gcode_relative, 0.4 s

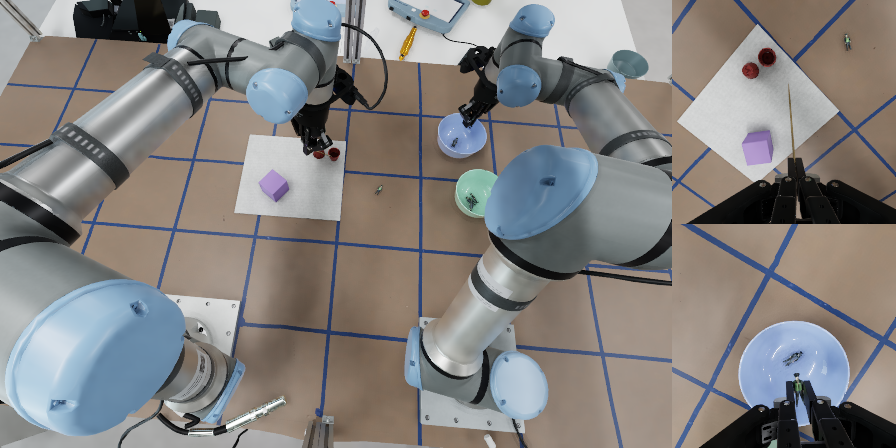R 680 -359 126, 0 0 -100, 52 -86 0, 13. L 474 83 237, -10 10 -99, -70 -72 -1, 2. Camera 60 -9 883, 33 2 -94, 8 -100 1

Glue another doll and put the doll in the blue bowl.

T1 G91 G1 X-0.3 Y0.3 Z-21.7 A0.0 B0.0 C-5.9 S0.1
T2 G91 G1 X0.0 Y0.0 Z0.0 A0.0 B0.0 C0.0 S0.0
